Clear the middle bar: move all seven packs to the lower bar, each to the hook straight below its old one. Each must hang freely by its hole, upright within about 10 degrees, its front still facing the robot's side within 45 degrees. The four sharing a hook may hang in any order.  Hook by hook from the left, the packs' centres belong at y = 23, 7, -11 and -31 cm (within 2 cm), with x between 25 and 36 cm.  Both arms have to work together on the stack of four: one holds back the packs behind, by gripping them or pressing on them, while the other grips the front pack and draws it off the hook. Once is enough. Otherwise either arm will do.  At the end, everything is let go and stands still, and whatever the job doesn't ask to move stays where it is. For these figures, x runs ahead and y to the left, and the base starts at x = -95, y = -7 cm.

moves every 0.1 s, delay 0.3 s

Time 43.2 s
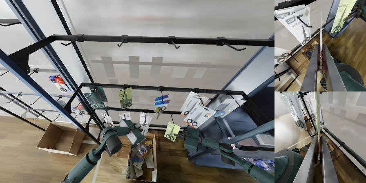C547 R566685310422546542555520581002e640619217 L503663310557576532561488421002e420632232 E500547

R500493489
R499492488
R499496493
R500499498
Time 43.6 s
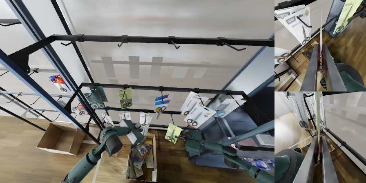C547 R566682306422546542555520581002e643617213 L503663310557576532561488421002e420632232 E500547

hold
hold
B500500494
B499499488
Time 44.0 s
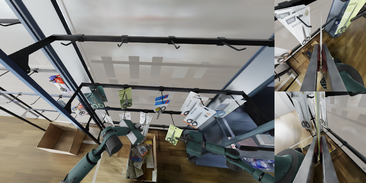C547 R565680303422546541555521581002e645615210 L503663310557576532561488421002e420632232 E500547

B499499483
B499499482
B498498480
B497498480
B497498480
B497498480
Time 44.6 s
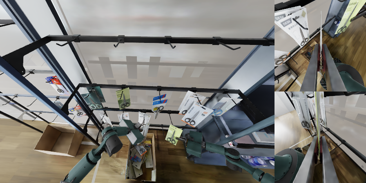C547 R566680303422546542555520581002e645615210 L504663310557576531560488421002e421632232 E500547

B497498480
B497498480
B497498480
B498497480
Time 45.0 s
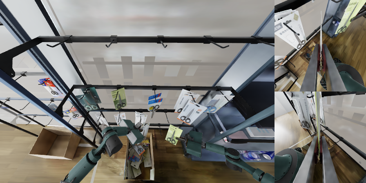C546 R566683307422546541555520581002e645618214 L503666314557576532561488422002e421635235 E500547

B498497480
B497497480
B497498480
B497498480
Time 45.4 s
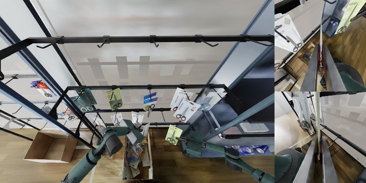C548 R571681306421546540553520582002e652616214 L509664312556576532562488422002e427633232 E500547

B497498480
B497498480
B497498480
B497498480
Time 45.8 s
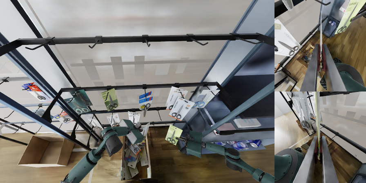C547 R570681307422546541555520581002e649616214 L507664314557576532560488421002e424633235 E500547

B498497480
B498497480
B498497480
B497498480
